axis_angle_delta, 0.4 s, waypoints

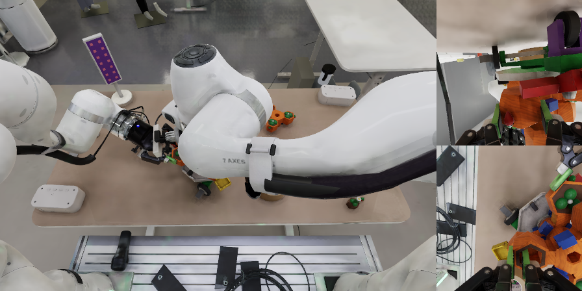R 303 47 167, 0 2 -100, 98 18 1, 13. L 373 135 108, -42 -87 -26, 90 -43 0, 53. Camera -10 -1 721, 56 2 -83, 0 -100 -2

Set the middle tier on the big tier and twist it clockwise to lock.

right position: -0.2 0.8 -0.1; rotation: 0.01 0.00 -1.00 6.2; gripper: 0.0
left position: 0.0 0.0 0.0; rotation: -0.88 0.42 -0.22 0.1; gripper: 1.3
